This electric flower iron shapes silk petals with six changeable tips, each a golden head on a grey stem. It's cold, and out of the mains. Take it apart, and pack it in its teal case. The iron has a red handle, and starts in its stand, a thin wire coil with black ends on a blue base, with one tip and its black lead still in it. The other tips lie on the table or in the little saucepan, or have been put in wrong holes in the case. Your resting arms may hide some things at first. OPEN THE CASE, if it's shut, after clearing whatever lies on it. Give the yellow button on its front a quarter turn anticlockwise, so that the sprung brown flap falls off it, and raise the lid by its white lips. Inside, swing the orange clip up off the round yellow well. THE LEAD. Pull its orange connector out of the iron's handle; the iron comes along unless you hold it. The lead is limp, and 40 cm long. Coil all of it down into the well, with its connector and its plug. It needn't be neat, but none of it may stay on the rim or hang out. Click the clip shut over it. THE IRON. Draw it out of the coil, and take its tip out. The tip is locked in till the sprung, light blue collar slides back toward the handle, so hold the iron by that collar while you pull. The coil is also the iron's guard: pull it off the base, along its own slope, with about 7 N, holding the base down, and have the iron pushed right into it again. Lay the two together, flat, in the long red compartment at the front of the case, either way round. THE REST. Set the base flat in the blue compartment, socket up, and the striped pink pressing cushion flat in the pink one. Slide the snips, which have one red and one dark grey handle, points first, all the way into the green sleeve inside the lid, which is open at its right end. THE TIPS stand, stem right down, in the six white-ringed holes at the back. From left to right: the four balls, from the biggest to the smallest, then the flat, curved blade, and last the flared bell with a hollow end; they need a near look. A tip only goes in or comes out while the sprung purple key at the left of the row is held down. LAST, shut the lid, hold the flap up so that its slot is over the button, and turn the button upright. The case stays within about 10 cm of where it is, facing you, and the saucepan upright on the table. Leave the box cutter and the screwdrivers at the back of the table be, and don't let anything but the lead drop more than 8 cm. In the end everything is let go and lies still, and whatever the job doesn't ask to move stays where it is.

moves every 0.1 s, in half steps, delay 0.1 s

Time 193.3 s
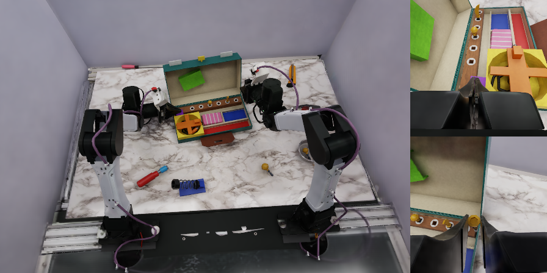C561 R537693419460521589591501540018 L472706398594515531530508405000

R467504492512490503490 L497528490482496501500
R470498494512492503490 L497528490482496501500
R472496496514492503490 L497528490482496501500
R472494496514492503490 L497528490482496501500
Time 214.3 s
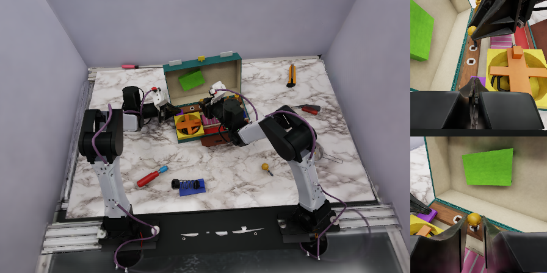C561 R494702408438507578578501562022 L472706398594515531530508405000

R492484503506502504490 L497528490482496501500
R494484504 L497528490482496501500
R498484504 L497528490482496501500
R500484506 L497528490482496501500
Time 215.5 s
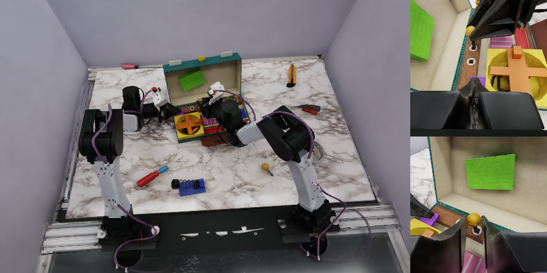C561 R493700408438504579579500562022 L472706398594515531530508405000

R502496502 L497528490482496501500
L497528490482496501500
L497528490482496501500
L497528490482496501500
L497528492482496501500
L497528490482496501500
L497528492482496501500
R504498502 L497528490482496501500
R506498502 L497528490482496501500
R504500502 L497528490482496501500
L497528490482496501500
R502506500 L497528490482496501500
R502512500 L497528490482496501500
R502518500 L497528492482496501500
R502524500 L497528490482496501500
R504534500 L497528490482496501500
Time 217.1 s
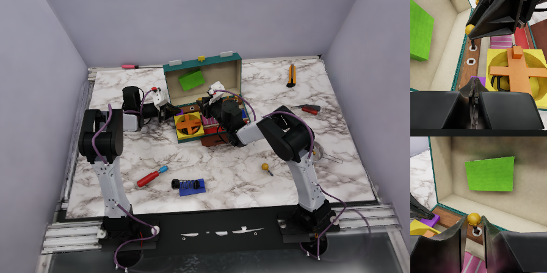C561 R493700408438502579579500562022 L472706398594515531530508405000

R504542498 L497528490482496501500
R504540498 L497528490482496501500
R504532498 L497528490482496501500
R504526498 L497528490482496501500
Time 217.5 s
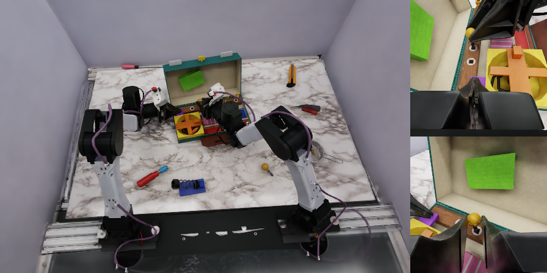C561 R492701408438502579579500562022 L472706398594515531530508405000

R504524498 L497528492482496501500
R504526498 L497528492482496501500
R504526498 L497528490482496501500
R504526498 L497528490482496501500
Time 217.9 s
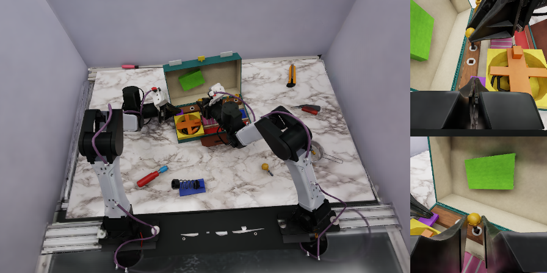C561 R492702408438501579579500562022 L472706398594515531530508405000

R504522498 L497528492482496501500
R502520496496498496490 L497528490482496501500
R500518496496498496490 L497528492482496501500
R500518496496498496490 L497528490482496501500
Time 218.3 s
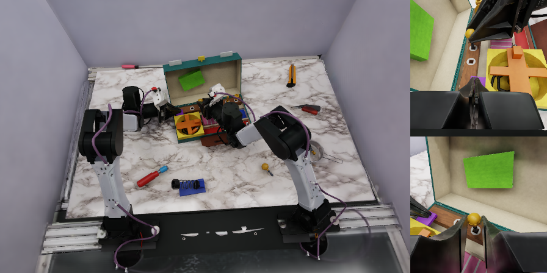C561 R493702409439501579579500561022 L472706398594515531530508405000

R500518496496498496490 L497528490482496501500
R502518496496498496490 L497528492482496501500
R502518496496498496490 L497528492482496501500
R502516496496500496490 L497528490482496501500
R502516496496500496490 L497528490482496501500
R502516496494500496490 L497528490482496501500
R502516496494500496490 L497528492482496501500
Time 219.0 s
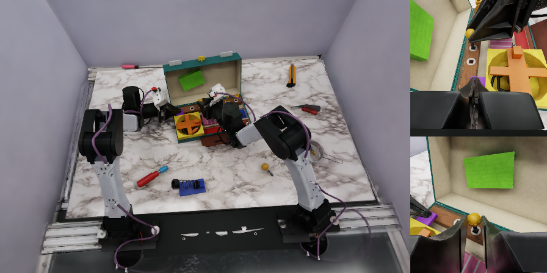C561 R493702409438501579579500562022 L472706398594515531530508405000

R502516496494500496490 L497528492482496501500
R502516496 L497528490482496501500
R502516496 L497528490482496501500
R502516496 L497528492482496501500
R500514496 L497528490482496501500
R500514496 L497528490482496501500
R500514496 L497528492482496501500
R502514496 L497528492482496501500
R502512498 L497528490482496501500
R502512498 L497528490482496501500
R498496500 L497528492482496501500
R498492500 L497528492482496501500
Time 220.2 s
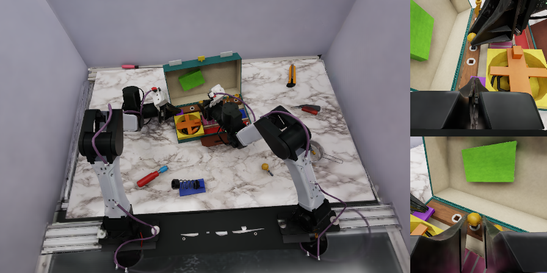C561 R493705408438505579579500562022 L472706398594515531530508405000

R498492500 L497528492482496501500
R498492500 L497528492482496501500
R500492500 L497528490482496501500
R500492500 L497528492482496501500
R500492502 L497528492482496501500
R498492500 L497528490482496501500
R500492500 L497528492482496501500
R500492500 L497528490482496501500
R500496502 L497528492482496501500
R498502502 L497528492482496501500
R498506500 L497528490482496501500
R496508502 L497528492482496501500
R496508502 L497528492482496501500
R498506502 L497528490482496501500
R498504502502500502514 L497528492482496501500
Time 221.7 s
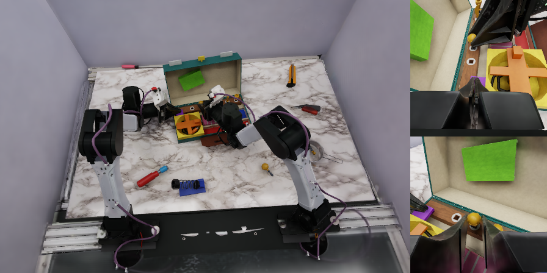C561 R493706408438505579579500562022 L472706398594515531530508405000

R498504502502500502508 L497528492482496501500
R498504502502500502507 L497528492482496501500
R496488506506500506500 L497528490482496501500
R495470510509500507500 L497528492482496501500
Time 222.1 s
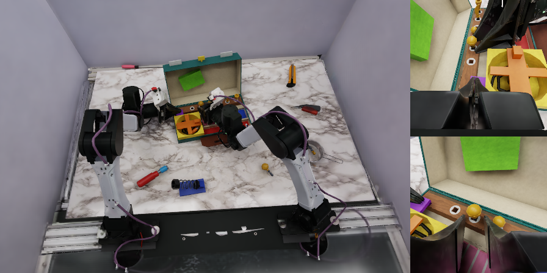C561 R494710407438509578579500562030 L472706398594515531530508405000

R495470508509500507500 L497528492482496501500
R493470509508500505500 L497528492482496501500
R511478489500500500500 L497528490482496501500
R532486470491502493500 L497528492482496501500
R557482454481504487500 L497528490482496501500
R575476445473506480500 L497528492482496501500
R577474453471506478500 L497528490482496501500
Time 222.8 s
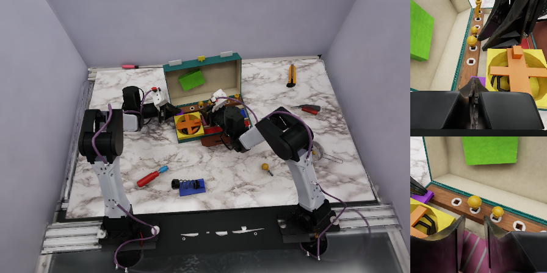C561 R498710403439514578579500562030 L472706398594515531530508405000

R584468461473508480500 L497528490482496501500
R587474458473508478500 L497528492482496501500
R589486452470506476500 L497528492482496501500
R591494448468506474500 L497528492482496501500
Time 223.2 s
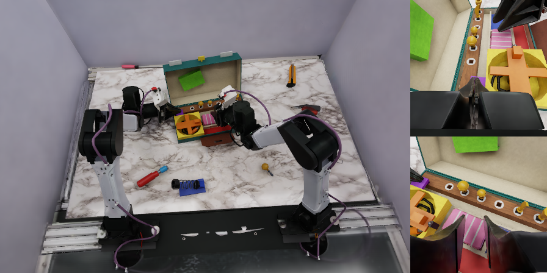C561 R509705398444529578581500558030 L472706398594515531530508405000

R593498444466504474500 L497528490482496501500
R596506440466504472500 L497528492482496501500
R600512435466504472500 L497528492482496501500
R600518433466502470500 L497528492482496501500
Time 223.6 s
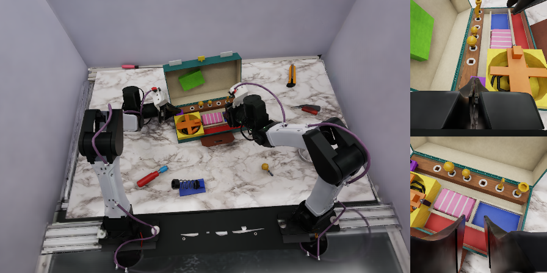C561 R522702392450544575584501555030 L472706398594515531530508405000

R600520431464502470500 L497528492482496501500
R573518445472500476500 L497528490482496501500
R572514443474500478500 L497528490482496501500
R576510443474498478500 L497528490482496501500
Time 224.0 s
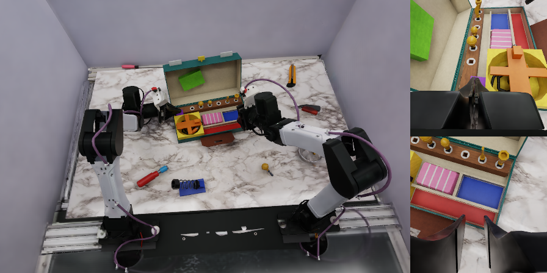C561 R534703386458559570586500551030 L472706398594515531530508405000

R586502442474500478500 L497528492482496501500
R597496444474502476500 L497528492482496501500
R596494442474502476500 L497528490482496501500
R590494442474500476500 L497528492482496501500
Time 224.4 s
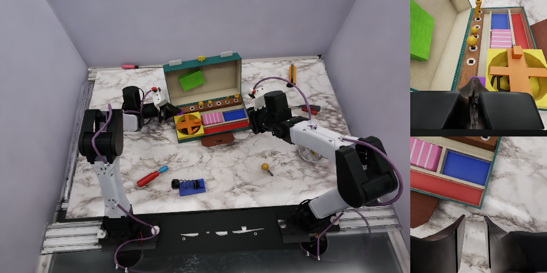C561 R546703380466569563587498549030 L472706398594515531530508405000

R591490446474500476500 L497528492482496501500
R589482450476500477500 L497528490482496501500
R585480452478500477500 L497528492482496501500
R589480452476500477500 L497528492482496501500
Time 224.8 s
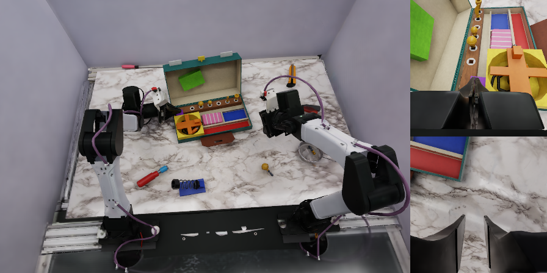C561 R560703375476580555589496545030 L472706398594515531530508405000

R591480450476500475500 L497528492482496501500
R589480454478500477500 L497528492482496501500
R591484452478500475500 L497528490482496501500
R593486454478500475500 L497528490482496501500
